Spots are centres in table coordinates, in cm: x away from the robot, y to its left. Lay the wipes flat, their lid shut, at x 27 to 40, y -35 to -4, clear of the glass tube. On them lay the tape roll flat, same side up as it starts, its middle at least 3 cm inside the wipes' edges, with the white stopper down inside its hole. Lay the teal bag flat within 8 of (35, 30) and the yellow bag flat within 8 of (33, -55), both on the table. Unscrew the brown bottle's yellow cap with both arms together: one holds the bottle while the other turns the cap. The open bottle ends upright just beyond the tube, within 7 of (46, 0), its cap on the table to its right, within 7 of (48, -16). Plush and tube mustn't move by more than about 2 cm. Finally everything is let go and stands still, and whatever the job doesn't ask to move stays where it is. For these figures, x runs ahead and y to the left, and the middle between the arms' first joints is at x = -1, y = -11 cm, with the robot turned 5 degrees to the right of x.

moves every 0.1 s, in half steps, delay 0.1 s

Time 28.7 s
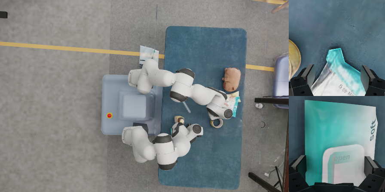C588 R610999172499597476498476403075e544849168 L659985221499600500460500592061e571860269

R496498499
R496498499
R496498499
R496500499
R496500499500500500514 L495522495500496500500
R496500499500500500510 L490548489500490500500
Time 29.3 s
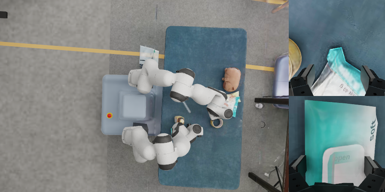C588 R610999172500597476498476403075e544848168 L659986221499600500461500592061e572862269

R496498499500500500510 L490566491500490500500
R494498498 L489578493502490501500
R494500498 L491572496502492499500
R492504498 L494562498502492499500
R490478506 L496548499502494499500
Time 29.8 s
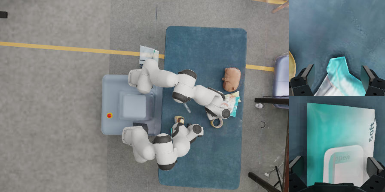C588 R610999172501597476498476403085e542848168 L658997219499600499459500591061e576865268

R491452512 L499538502502494499500
R489426520504508501495 L501522502503494497500
R485406525506514502495 L503510503503494497500
R480426520506510502500 L503502503505494497500
R478424519508510502495 L503498505505494497500
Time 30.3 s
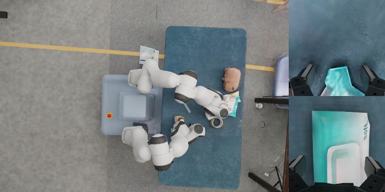C588 R612991174502597477492478403080e535845168 L658999219499600498458501591061e578869267

R474424520510514503495 L503498505505494497500
R475442516507510504500 L503498505504494499500
R476434521507512504495 L503498505504494499500
R475428524509514504495 L501498504504494499500
R477440523509512504500 L501500504504494499500
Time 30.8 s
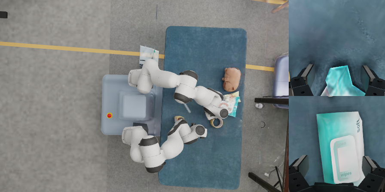C588 R611977177502598481482482403071e522841167 L658999219499600498458501591061e578869267

R478432527510512503494 L500500506504494499500
R478426529512512503494 L498500506504494499500
R478432529509512504500 L498500506504494499500
R474426535512514503500 L498500506504494499500
R473422540512516503500 L498500506504496499500
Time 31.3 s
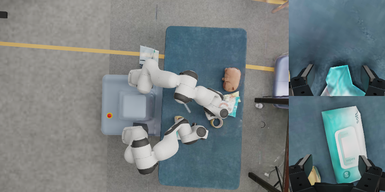C588 R609963181502599487472488405063e509840165 L658999219499600498458501591061e578869267

R470426542512518503500 L498500506504496499500
R458434551510520503500 L499500504
R443444559512520503500
R438456560509518504500 L499500504
R433464559509518504500 L499500504
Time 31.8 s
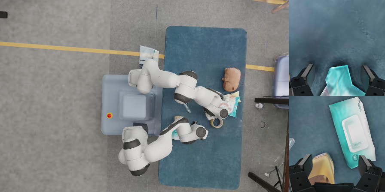C588 R603950190502600493461494408063e497840163 L658999219499600499458501591061e578869266

R435472551509518504500 L499500504
R439478544510516503500
R447484536507512504500
R453488531507510504500
R458492526505508503500
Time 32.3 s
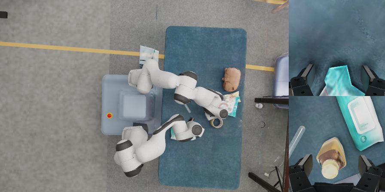C588 R595944197502600496453498412063e488842161 L658999219500600500457500590061e578869265

R462496525505508503500 L499498502
R467498522505506505500 L499496502
R470498521505506505500
R470498521505506505500
R472498521505506505500
